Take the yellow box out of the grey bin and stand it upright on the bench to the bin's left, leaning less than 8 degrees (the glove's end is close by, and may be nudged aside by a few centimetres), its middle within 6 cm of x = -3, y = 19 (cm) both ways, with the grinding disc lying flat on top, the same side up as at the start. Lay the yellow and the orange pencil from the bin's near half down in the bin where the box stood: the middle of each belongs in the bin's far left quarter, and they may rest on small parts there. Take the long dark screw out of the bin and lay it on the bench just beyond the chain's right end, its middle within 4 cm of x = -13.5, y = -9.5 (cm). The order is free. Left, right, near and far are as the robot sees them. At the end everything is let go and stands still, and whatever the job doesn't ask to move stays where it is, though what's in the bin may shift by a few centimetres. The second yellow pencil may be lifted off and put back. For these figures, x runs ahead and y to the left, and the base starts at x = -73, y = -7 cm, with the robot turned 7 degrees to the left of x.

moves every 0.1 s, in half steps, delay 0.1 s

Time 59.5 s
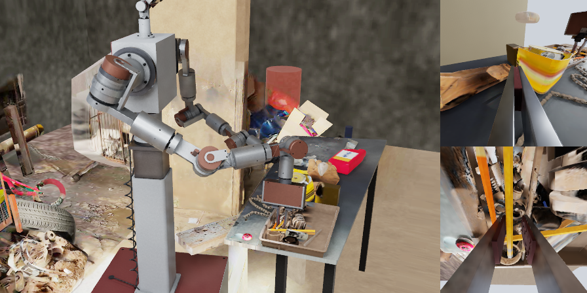C520 R553721636494599484593499464018e484650613 L575704739562521424423500437000e466672850 E500548

hold
R500500500500500500492
R500500500500500500492
R500500500500500500490
R500500500500500500491
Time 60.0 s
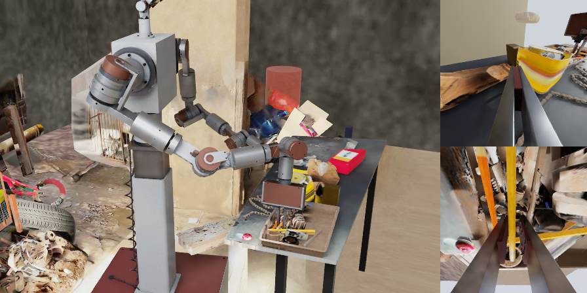C520 R553722636494599484593500464009e484651614 L575704739562521424423500437000e466672850 E500548

R500500500500500500495
R500500500500500500495
R500500500500500500495
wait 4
R500496500
R500492500
R502482502500500498495
R505472503499500496495
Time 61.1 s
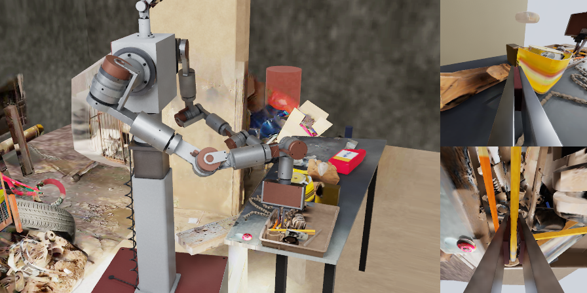C520 R552721636494599484593500464006e483651614 L575704739562521424423500437000e466672850 E500548

R513462506502498489495
R519454507504498485495
R534462513503500481495e495506505
R550470520503500479495e499502516
R563484528505500479495
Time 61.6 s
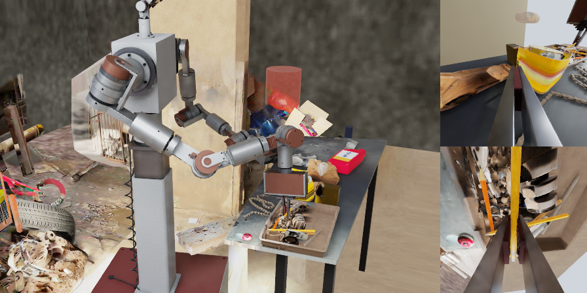C520 R559711638507599486593489464006e483651613 L575704739562521424423500437000e466672850 E500548

R576494532505500479495
R581498536503498479495
R583498537503498479495
R574508533503500483495
R563518528504500485495
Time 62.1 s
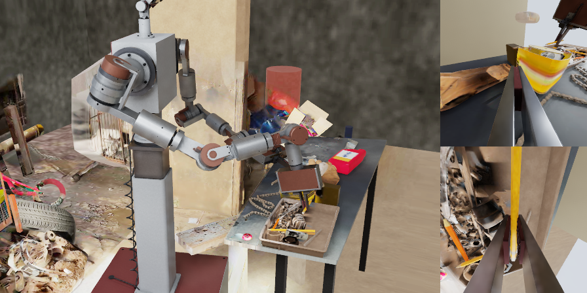C520 R579710647526596490589472464006e487647620 L575704739562521424423500437000e466672850 E500548

R546534521502498489495e504490538
R533548515501500494495e504490538
R518554513
R511552508
R507540505
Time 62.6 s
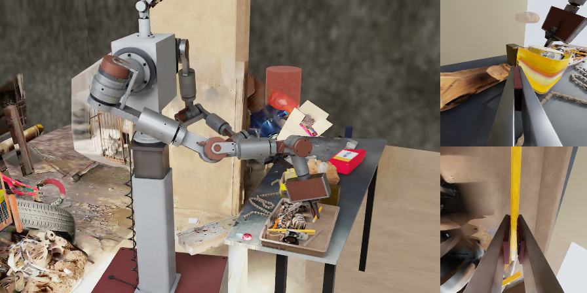C520 R589722652533594491587467463006e489643628 L575704739562521424423500437000e466672850 E500548

R505528503
R502516502
R502508502
R500504502500498500514
R500502500500500500512
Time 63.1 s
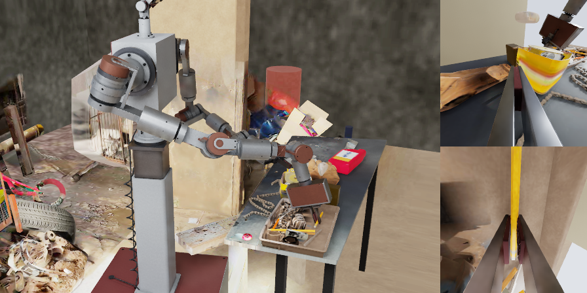C520 R591726652533594491587466464009e490641630 L575704739562521424422500437000e467672850 E500548

hold
R496504501
R496504501
R496502501
R496502501
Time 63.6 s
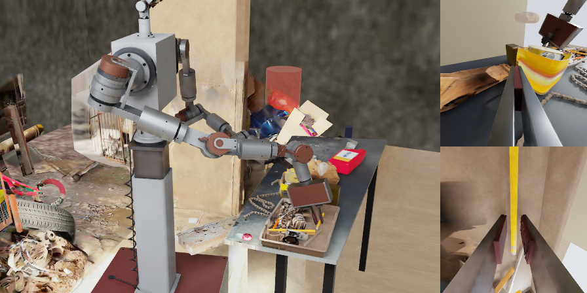C520 R592726651534594491586465464016e490641630 L575704739562521424422500437000e467672850 E500548

R496502501
R498504500
R498504500
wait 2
R496496501
R494488501
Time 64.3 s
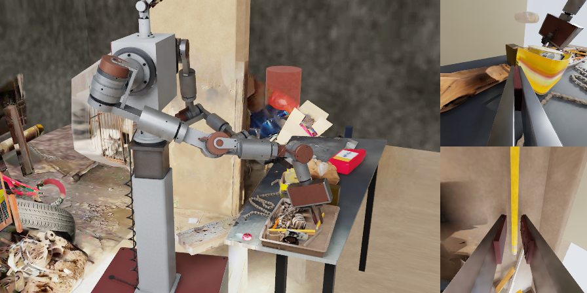C520 R591726652534594491587466464016e490641630 L575704739562521424422500437000e467672850 E500548

R490472502500500502500
R488456502501500504500
R478444500503500508500
R469438499506500509500
R451452496508500515500
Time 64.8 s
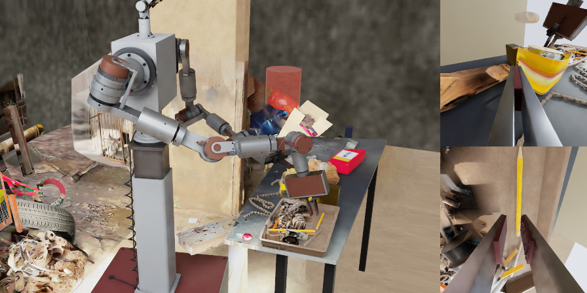C520 R586716652528596493588471463016e488643626 L575704739562521424422500437000e467672850 E500548

R435466496511500520500
R420486495512500524500
R410500494514500526500
R416512493512502522500e470534491
R424520494509502519500e469532497
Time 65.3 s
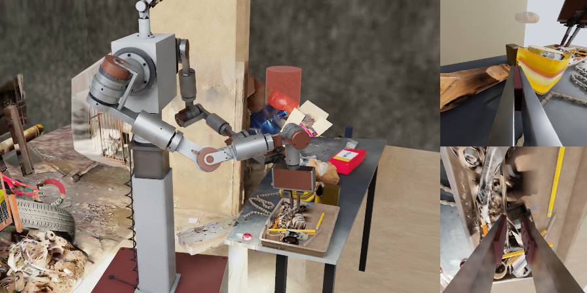C520 R566710651508600504592494461016e485648620 L575704739562521424422500437000e467672850 E500548

R441522497507500515500
R459522497504500510500
R475516498
R486510498502500502500
R494504499
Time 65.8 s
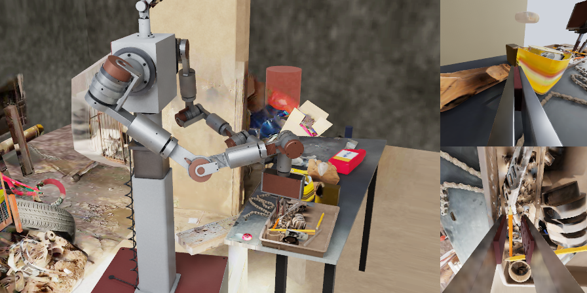C520 R553715650498600508592505460016e479654619 L575704739562521424422500437000e467672850 E500548

hold
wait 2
R498504498498500502500
R497510494496500503500
R497518492494500501500
R495524495
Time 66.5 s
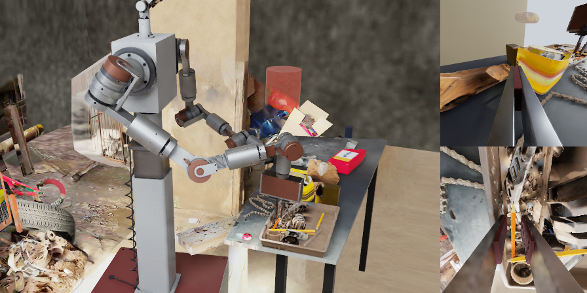C520 R552717650497600507591506460016e479655619 L575704739562521424422500437000e467672850 E500548

R495520497
R498514498498500502500
R500506500
hold
hold
